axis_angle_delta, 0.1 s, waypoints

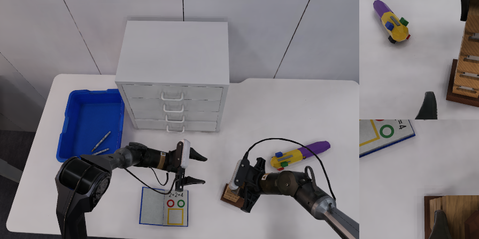R 212 -141 166, 19 46 -87, 92 -39 0, 44. L 261 -29 152, -9 -91 -40, -100 10 0, 70. Camera 1 7 1014, 46 4 -89, 2 -100 -4

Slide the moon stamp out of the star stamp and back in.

right position: 0.1 0.0 1.6; rotation: 0.72 -0.10 0.69 0.6; gripper: 0.0
left position: 0.0 0.0 0.0; rotation: 0.49 -0.41 -0.77 0.7; gripper: 7.0
